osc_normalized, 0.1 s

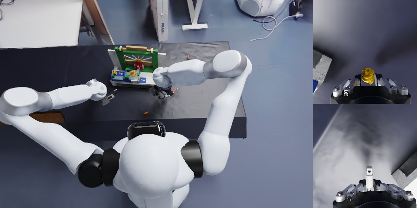R 429 -129 55, 10 -15 -98, 84 54 0, 16. L 510 326 62, 45 25 -86, -48 88 0, 27. Camera -28 -21 1167, 34 -2 -94, -9 -100 -1

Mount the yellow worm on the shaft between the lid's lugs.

[0.000, 0.000, 0.000, 0.000, 0.000, 0.000, 1.00, 0.002, -0.001, 0.012, -0.005, 0.000, -0.001, 1.00]
